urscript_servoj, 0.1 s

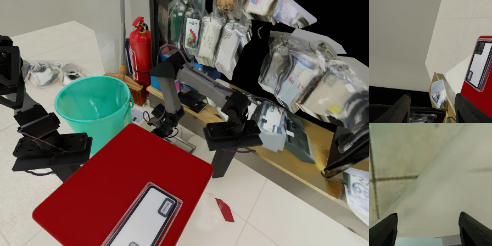R joints 48 168 59 42 -6 11, 224 -35 24, 18 37 -91, 63 -76 -18, 58. L joints -143 8 46 -47 1 74, -125 219 640, -80 -58 -15, -5 32 -95, 41. Camera -415 2 861, 65 -18 -74, -18 -98 9
servoj([0.8296, 2.9274, 1.0372, 0.7293, -0.1118, 0.1975]) # right
rq_move(89) # right
servoj([-2.4915, 0.1412, 0.8001, -0.8151, 0.0213, 1.2835]) # left
rq_move(140) # left

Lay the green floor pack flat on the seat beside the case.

servoj([0.8320, 2.9318, 1.0349, 0.7253, -0.1122, 0.1955]) # right
rq_move(88) # right
rq_move(141) # left
